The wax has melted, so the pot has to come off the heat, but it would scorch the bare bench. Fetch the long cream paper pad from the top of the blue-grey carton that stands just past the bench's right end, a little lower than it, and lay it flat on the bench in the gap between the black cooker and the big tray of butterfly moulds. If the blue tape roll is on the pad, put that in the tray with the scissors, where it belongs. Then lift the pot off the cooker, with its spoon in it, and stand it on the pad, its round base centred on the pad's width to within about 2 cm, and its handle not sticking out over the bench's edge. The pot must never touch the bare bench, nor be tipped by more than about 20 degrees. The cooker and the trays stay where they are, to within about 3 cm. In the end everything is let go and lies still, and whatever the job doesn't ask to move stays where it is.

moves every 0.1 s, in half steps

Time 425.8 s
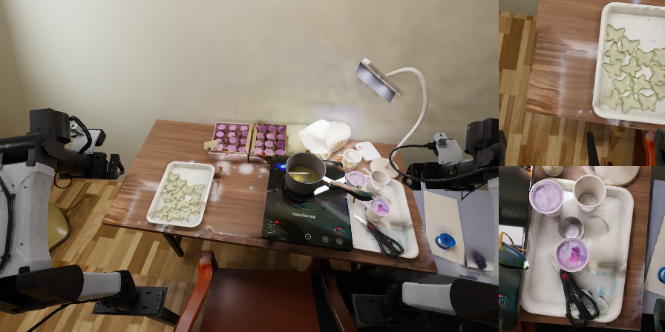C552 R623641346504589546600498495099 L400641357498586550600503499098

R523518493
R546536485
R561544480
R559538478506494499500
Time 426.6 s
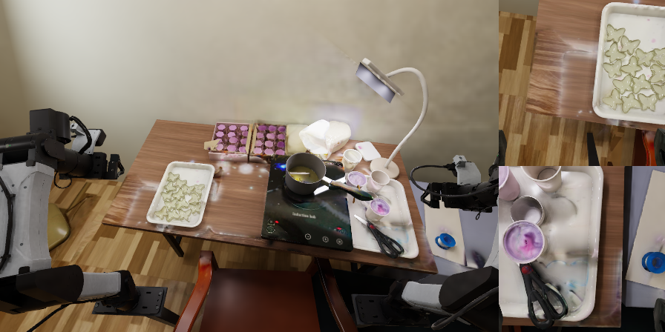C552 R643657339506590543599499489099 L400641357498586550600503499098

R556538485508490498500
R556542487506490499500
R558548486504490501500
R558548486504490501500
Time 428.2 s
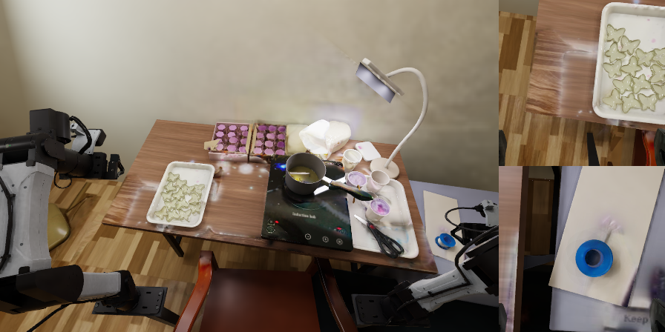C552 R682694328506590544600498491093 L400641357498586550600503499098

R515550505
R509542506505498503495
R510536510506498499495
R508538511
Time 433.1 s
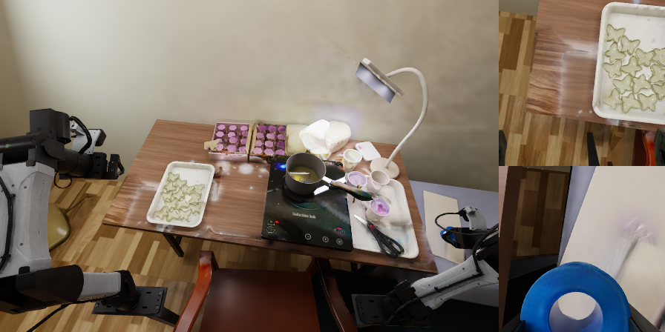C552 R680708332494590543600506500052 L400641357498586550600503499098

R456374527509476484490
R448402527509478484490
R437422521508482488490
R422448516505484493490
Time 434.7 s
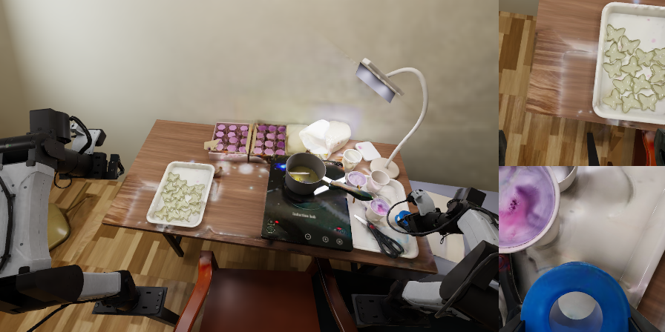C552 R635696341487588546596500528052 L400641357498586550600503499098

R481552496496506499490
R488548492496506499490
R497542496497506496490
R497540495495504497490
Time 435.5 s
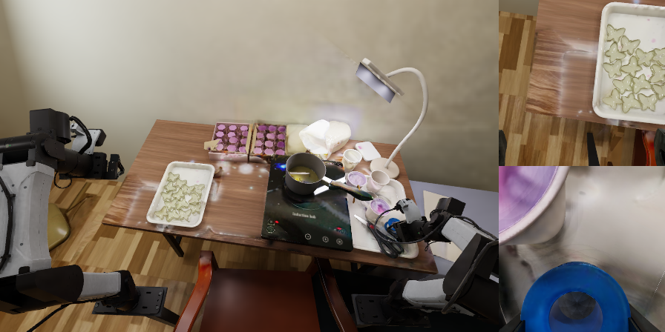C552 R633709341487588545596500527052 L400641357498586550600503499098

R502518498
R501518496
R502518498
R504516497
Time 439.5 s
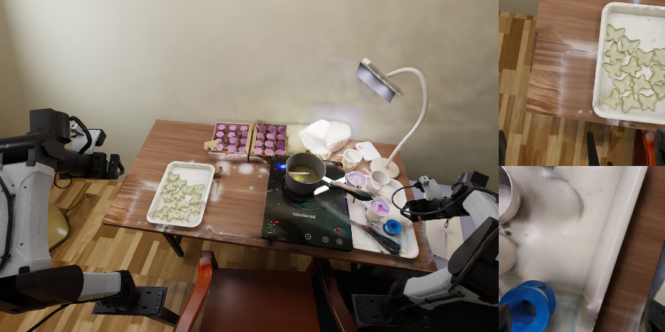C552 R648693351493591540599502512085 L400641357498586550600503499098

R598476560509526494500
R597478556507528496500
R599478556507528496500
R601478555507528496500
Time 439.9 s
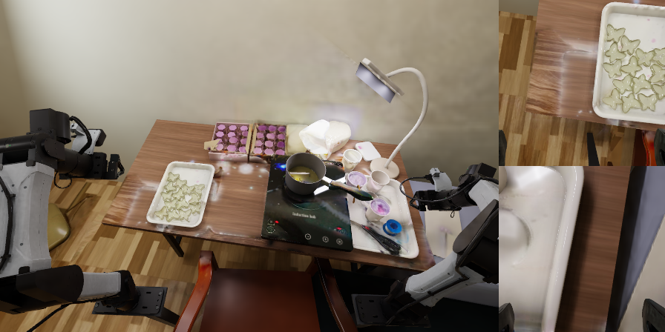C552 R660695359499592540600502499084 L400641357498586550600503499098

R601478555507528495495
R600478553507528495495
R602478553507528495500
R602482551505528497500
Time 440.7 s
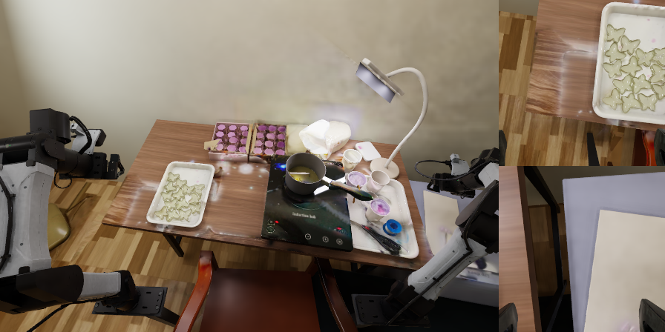C552 R686698375510592538597499475079 L400641357498586550600503499098

R599498537504526497500
R596510532504522497495
R593518528505520497495
R584524522506516499500
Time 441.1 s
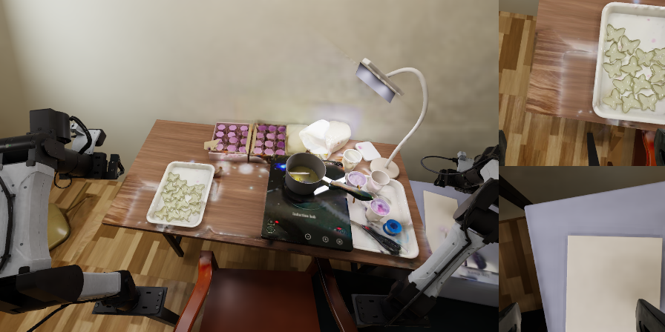C552 R699703381514592536594499465075 L400641357498586550600503499098

R566512513504512499500
R555510507504508499500
R548506507505504497500
R548506505507504496500
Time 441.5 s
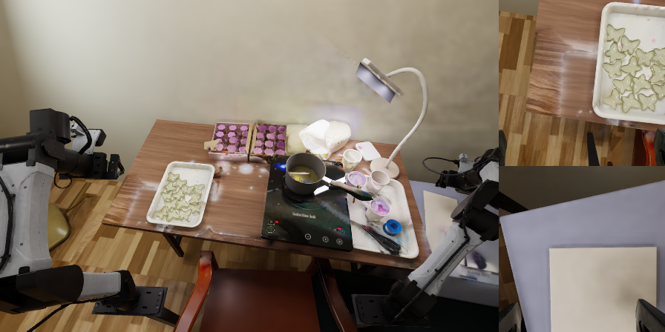C552 R704709383514593535593500462075 L400641357498586550600503499098

R544508503505502497500
R544502503507502496500
R540496506507500495500
R540492506507500495500
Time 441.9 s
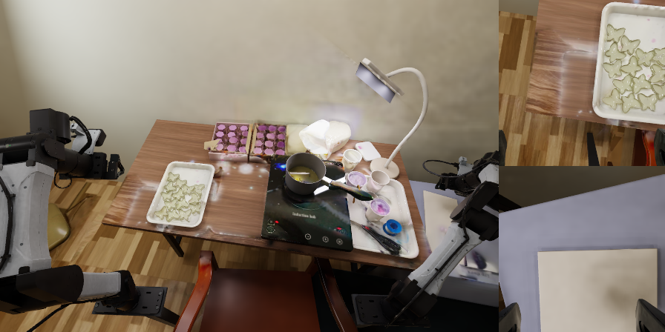C552 R706713383514593534592500461075 L400641357498586550600503499098

R540492506509500494500
R538494505507500495500
R537496503507500495500
R535492501507500495500
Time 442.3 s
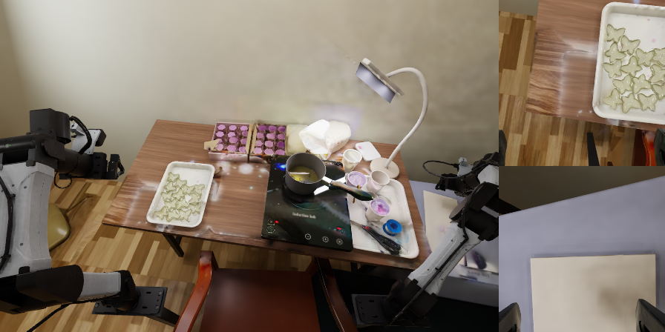C552 R708715384514593534592500461075 L400641357498586550600503499098

R531486502507500495500
R531480502507500495500
R529480502507500495500
R529480502507498495500
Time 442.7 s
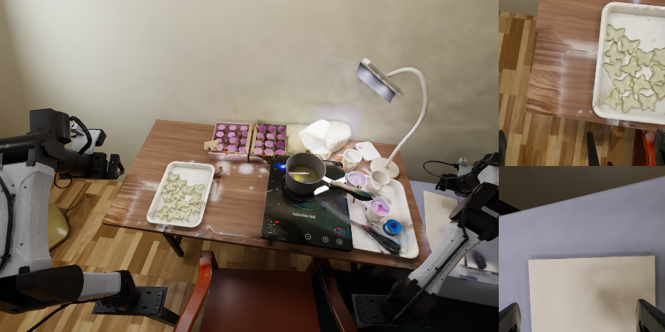C552 R708715384515593534592500461075 L400641357498586550600503499098

R527482501507498496500
R529482500507500496500
R527482501507500495500
R527482501507498495500
R527484501505498495500
R524484499505498497500
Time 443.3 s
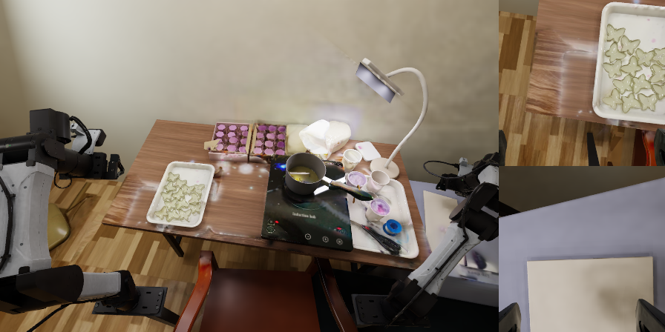C552 R709715384515593534592500461075 L400641357498586550600503499098

R524484499505498497500
R524484499505498497500
R524484499505498497500
R524484497505498497500
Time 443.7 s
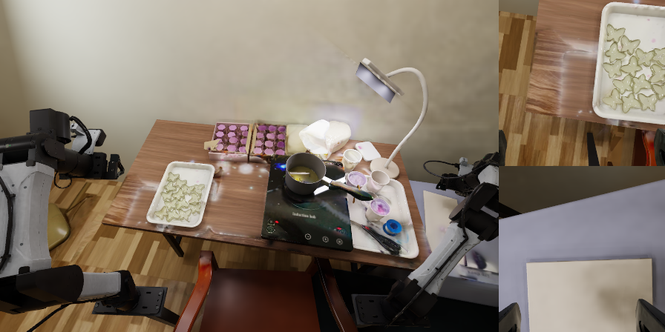C552 R709715384515593535592499461075 L400641357498586550600503499098

R522484498505498497500
R522484498505498497500
R522484498505498497500
R522484498505498497500
R522484498505498497500
R520484498
R511490502
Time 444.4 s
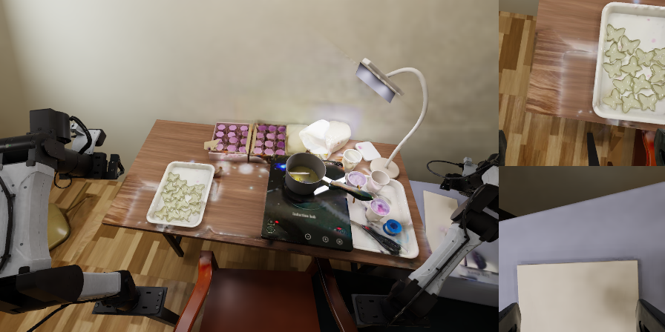C552 R712713383517592536592498460075 L400641357498586550600503499098

R501496504
R497498507
R497498507
R495498505
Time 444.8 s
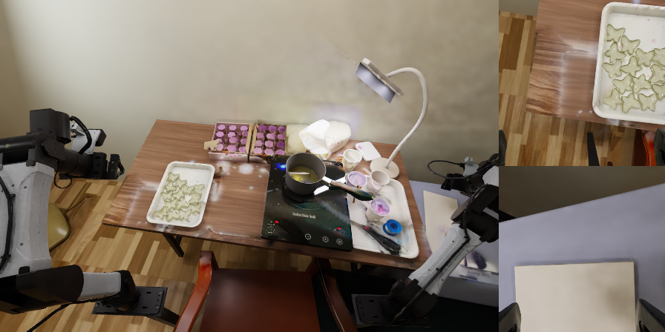C552 R713713383518592536592498460075 L400641357498586550600503499098

R495500505
R495500505
R495500505
R495500505
R495500505
R495500505
R503520526506498501500
R511540547512500498500
R506540542510500500500
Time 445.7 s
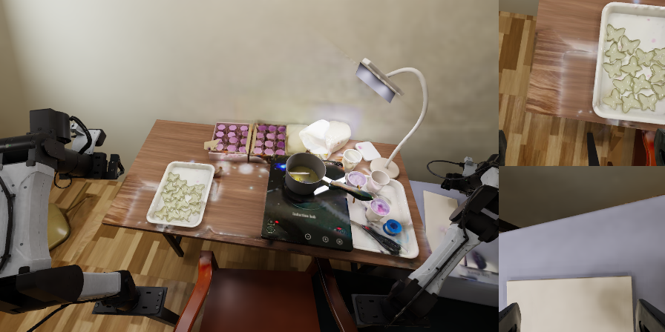C552 R715716386520590538592497461075 L400641357498586550600503499098

R502548542510500500500
R507542554514500499500
R505544556514500497500
R495554548511500502500
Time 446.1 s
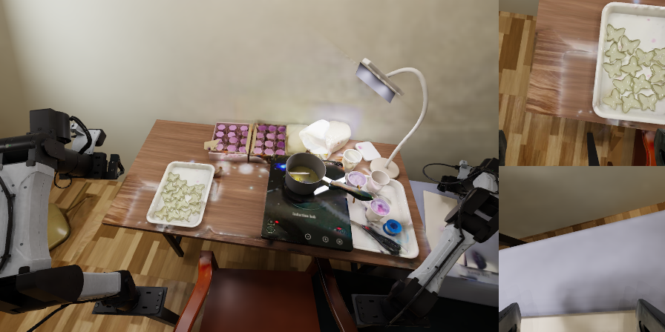C552 R719725390522588542591496460075 L400641357498586550600503499098

R485556536507498503500
R485552527507498503500
R484530522507498503500
R478520515503498505500
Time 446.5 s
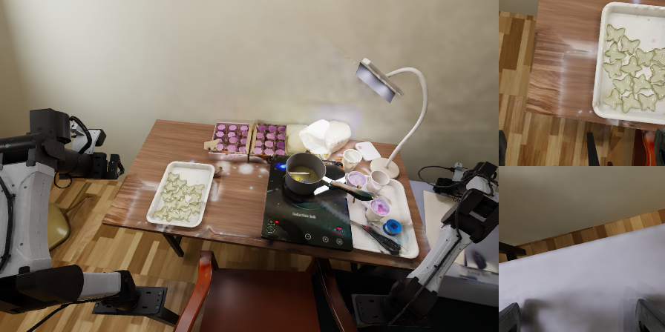C552 R720731393524586545592496460075 L400641357498586550600503499098

R469520500494500511500
R465518489488500513500
R466516474484500513500
R469512466482498512500
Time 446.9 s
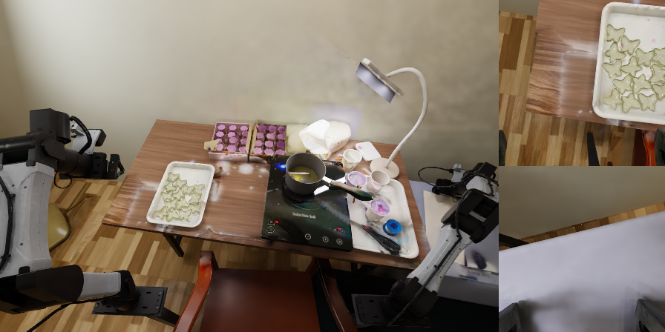C552 R718732392521588542592498460075 L400641357498586550600503499098

R471510449480498510500
R473510436478496511500
R474510424476496511500
R483512414475498509500
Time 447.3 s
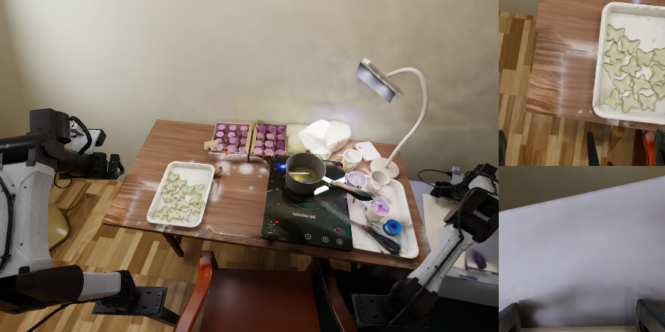C552 R714732386515592536593500463075 L400641357498586550600503499098

R487510407475498509500
R489510402473498509500
R490512400471498508500
R492510402471498506500
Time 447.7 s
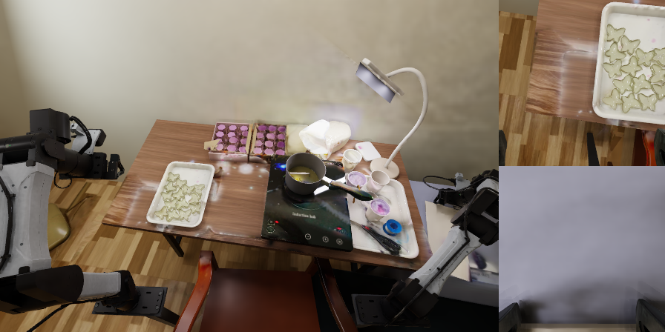C552 R712732375509595529594502465075 L400641357498586550600503499098

R490512400471498506500
R492512398471498506500
R494510418474498503500
R496510440480500502500
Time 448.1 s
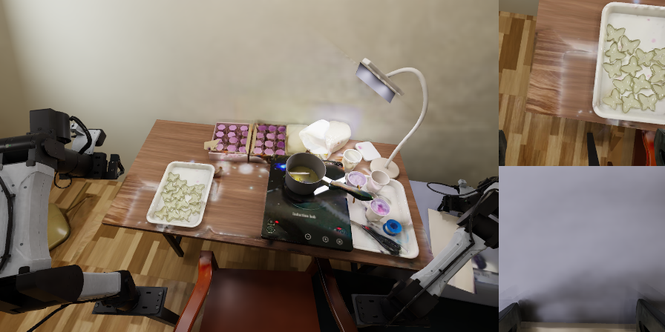C552 R712732367506597522594502466075 L400641357498586550600503499098

R492466449496508499500
R489422447508518500500
R486406429519526504500
R492394432531534504500
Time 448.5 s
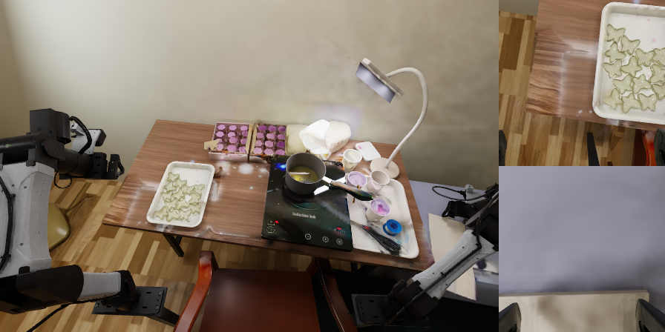C552 R710726356506597523591504459075 L400641357498586550600503499098

R482414432535534509495
R472438432536532515495
R470462453530522516500
R466470452530522518500
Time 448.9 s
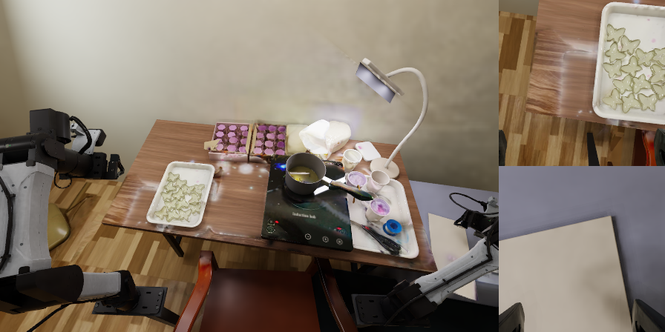C552 R708720343505594535583516446071 L400641357498586550600503499098

R465468450532522518500
R471464457529520514500
R476460452531522512495
R471462449533522514495
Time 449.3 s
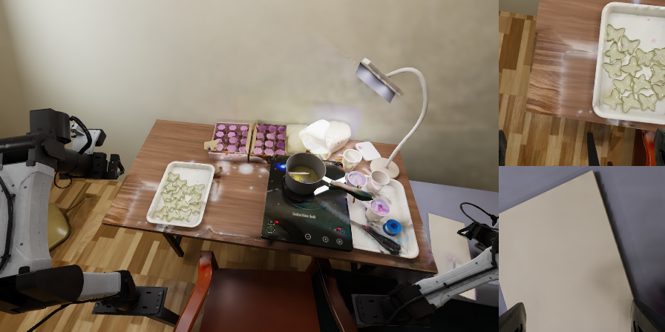C552 R704720333502589545574529440067 L400641357498586550600503499098

R471466457527518513500
R474466454529520513500
R474466450533520514500
R475466458529518513500
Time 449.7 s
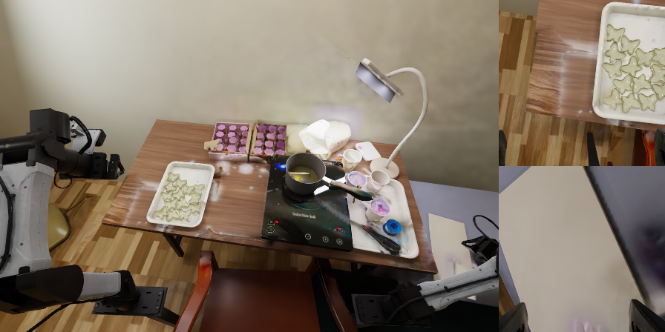C552 R701719322500584555563542435066 L400641357498586550600503499098

R476466454531520512494
R470466451531520512494
R473466458529516511500
R474466452529516511500
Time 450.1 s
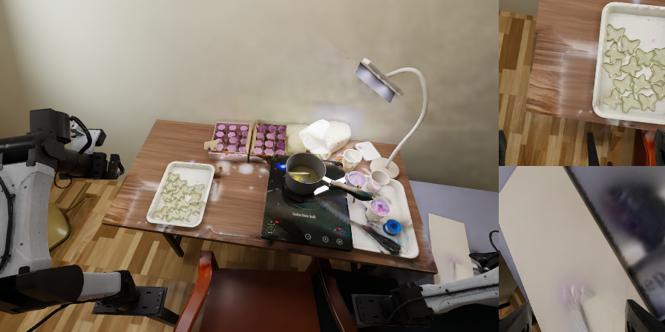C552 R699718311501577564550555433061 L400641357498586550600503499098

R469466449533516510500
R471470457528514507500
R474472452530516506495
R472472451530516508495
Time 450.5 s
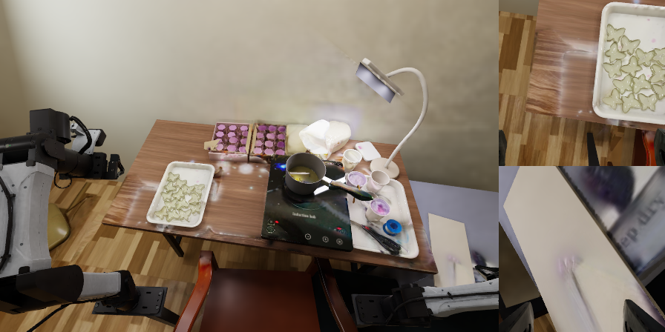C552 R695717300503569572538566435058 L400641357498586550600503499098

R473476456528512507500
R472492453528512509500
R471504457529510511500
R476508454529510511500
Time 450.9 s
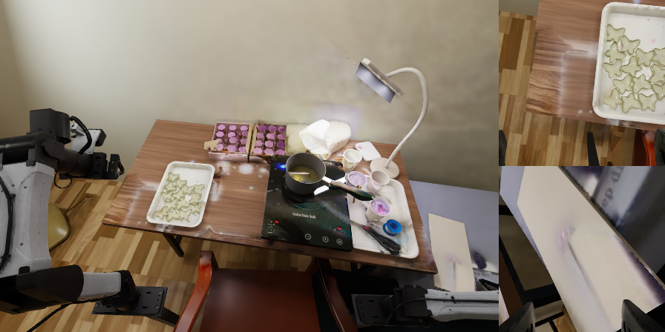C552 R689717290503560580523577441057 L400641357498586550600503499098

R494498473520506500500
R504496481517502494500
R501498485516502497500
R498504482516504499500
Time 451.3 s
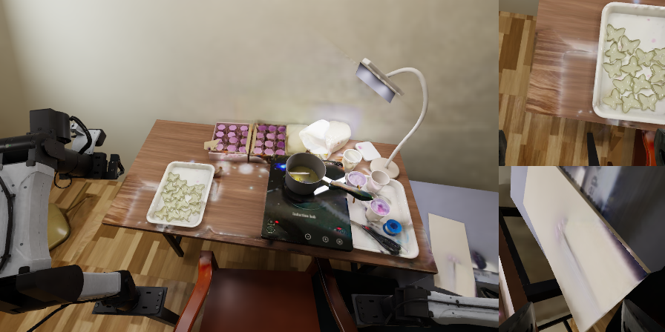C552 R688719285503554584519582446057 L400641357498586550600503499098

R496504482514504499500
R499500486512502498500
R502500489510502498500
R502500489510502498500
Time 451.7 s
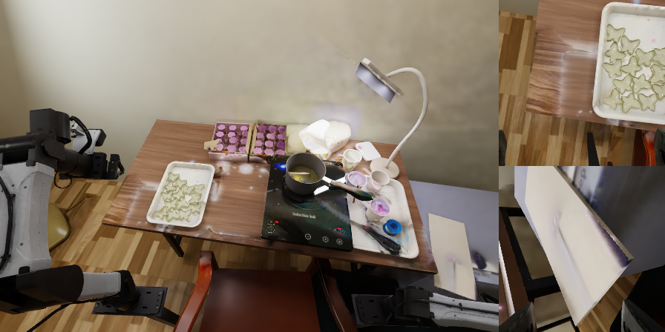C552 R687720282503551586516585449057 L400641357498586550600503499098

R500500490510504500500
R500500490510504500500
R501498494508504498500
R504494499505502497500
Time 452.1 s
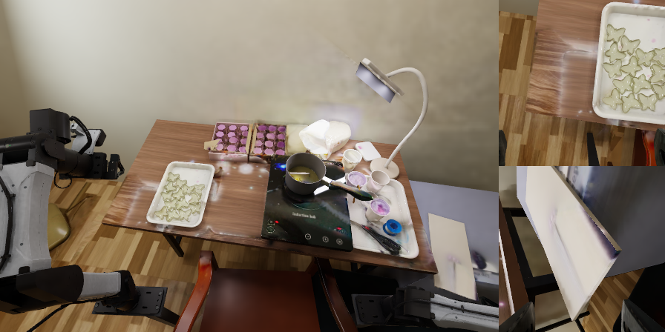C552 R686722280503549587514586451057 L400641357498586550600503499098

R505492503505502497500
R505492503505502497500
R503492504505502497500
R503492504506502499500
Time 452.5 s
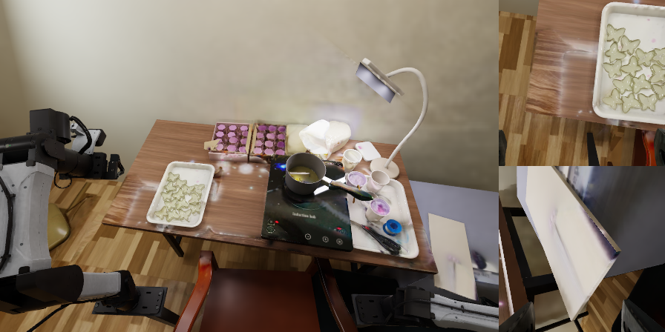C552 R686722280503549587515586452057 L400641357498586550600503499098

R503492504506502499500
R505492503506504499500
R505492503505504497500
R505492503504504497500
R503492504
R503492504
R503492504
R503492504
R495512507519508504500
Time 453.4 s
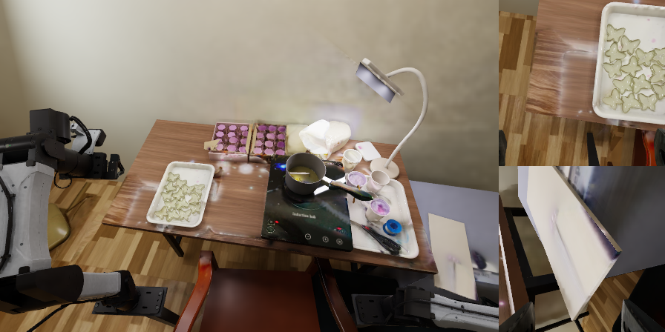C552 R687722280503548588515587452057 L400641357498586550600503499098

R487532509533512512500
R481548516542514516500
R484550522543514512500
R500528539533512504500
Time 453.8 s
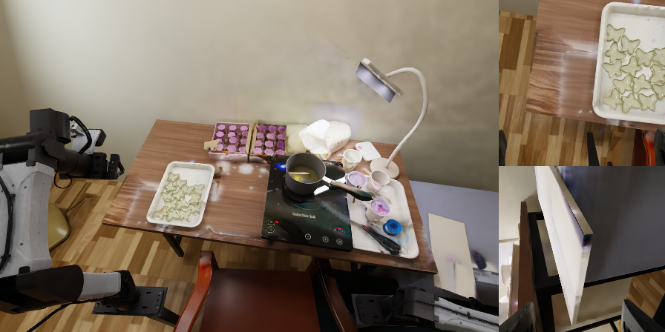C552 R682730283504529596499596471057 L400641357498586550600503499098

R510514551524510497500
R516500560518508496500
R515498573514506499500
R505490554511504504479
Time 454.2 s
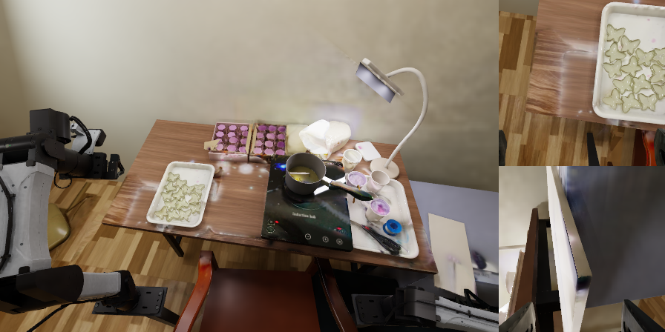C552 R684732291507522597503598478052 L400641357498586550600503499098

R498480533510504510479
R499476515507504507470
R498472511505504505479
R500464508503502504483
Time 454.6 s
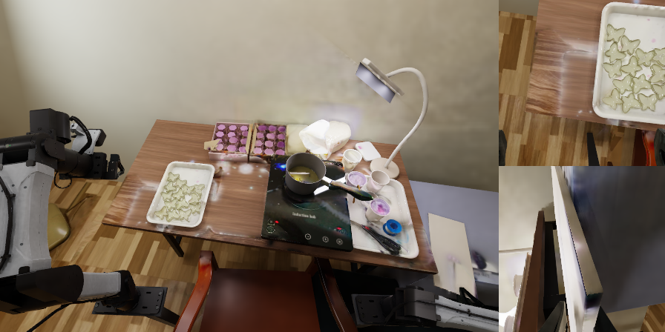C552 R684731293508519598499598481015 L400641357498586550600503499098

R505454507502502502492
R513444505502502500488
R515440505502502498491
R518408517500504498493
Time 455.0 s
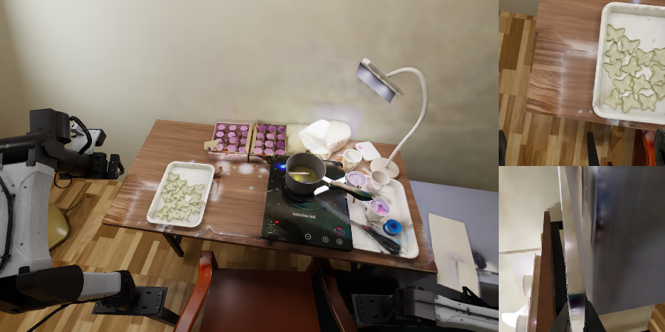C552 R684726293508518598497598482008 L400641357498586550600503499098

R520374529500506500493
R511350543500506500494
R500346551500508502495
R477350560505510507495
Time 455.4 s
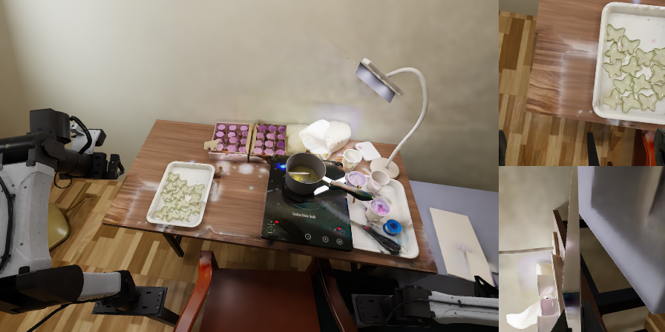C552 R684707298508524597501597475006 L400641357498586550600503499098

R466350564508510511495
R450354567512508510495
R438360569514506509495
R424368570516504507495
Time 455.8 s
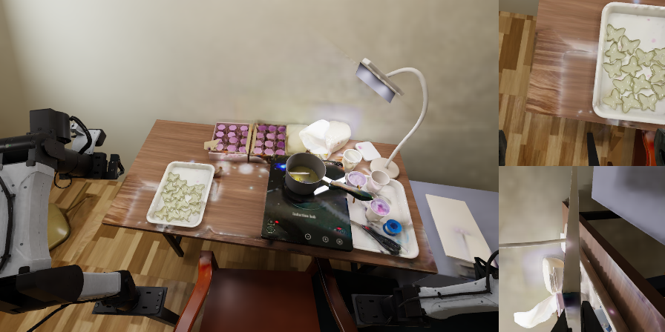C552 R674689307508530595501595470006 L400641357498586550600503499098

R416372570518502507495
R406378568518498509495
R397382568518496511495
R404400558518494511495
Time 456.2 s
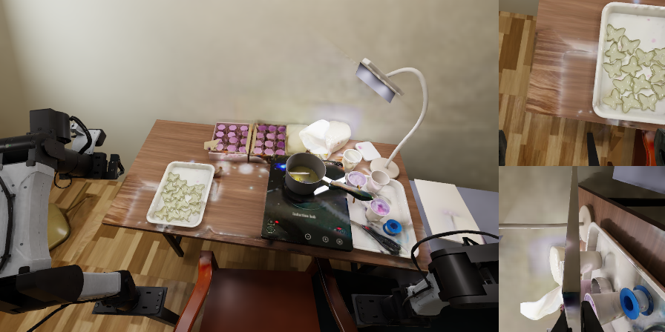C552 R660673317507532594506594468006 L400641357498586550600503499098

R410414551519492513495
R417430543517490515495
R435446533515492513495
R431448530515490511495
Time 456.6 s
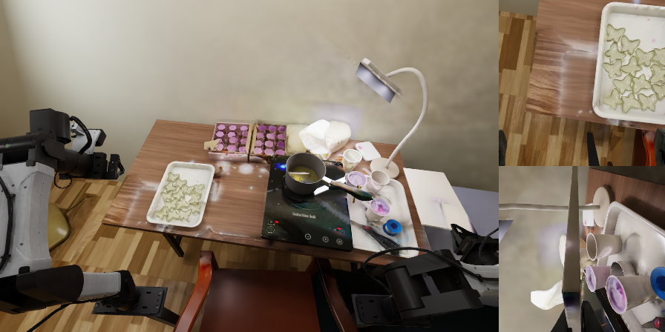C552 R650665322505531595505595468006 L400641357498586550600503499098

R422448530512486510495
R409446533512484508495
R426452527511486506495
R423458524510486508495
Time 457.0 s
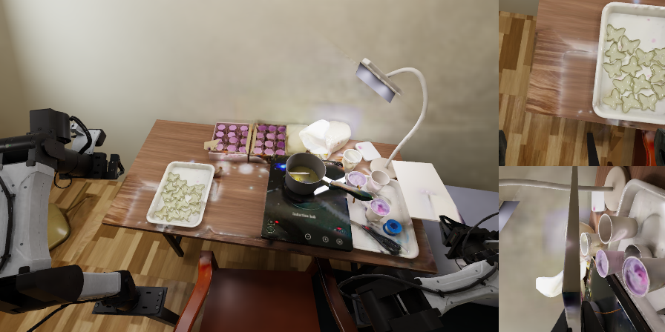C552 R639659326501531595508595469006 L400641357498586550600503499098

R418462520508484509495
R406462521506482509495
R426466517507486507495
R427470513507486507495
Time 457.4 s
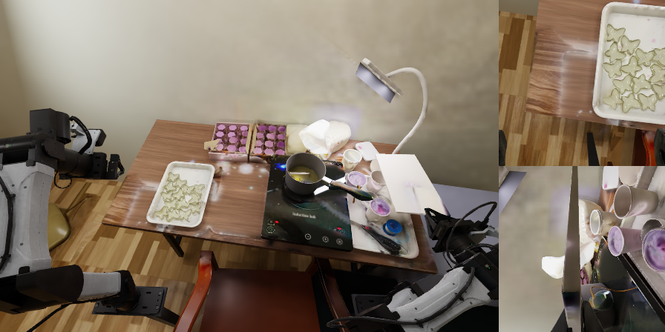C552 R627654329493529595511595471006 L400641357498586550600503499098

R422476509506486509495
R410474510504484507495
R434476505505490505495
R440478504505492507495
